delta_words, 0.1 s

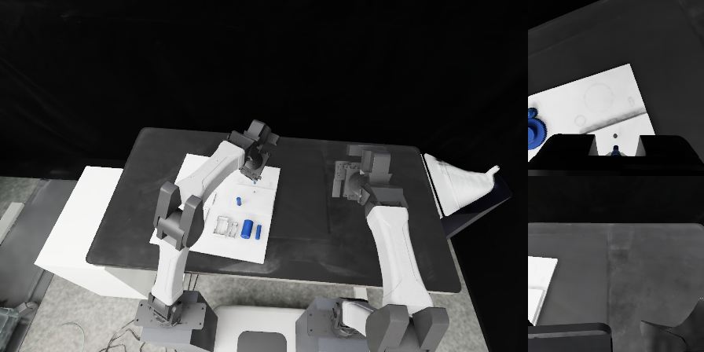R 268 706 437, 3 69 72, 100 1 -4, 72. L -14 802 535, 21 90 37, 87 0 -49, 9. Camera 913, 2 83 56, 100 -3 0

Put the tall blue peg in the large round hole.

R right 0 tipaway 0 L left 52 up 13 near 31 tipnear 1 ccw 6 tipleft 1 close 9
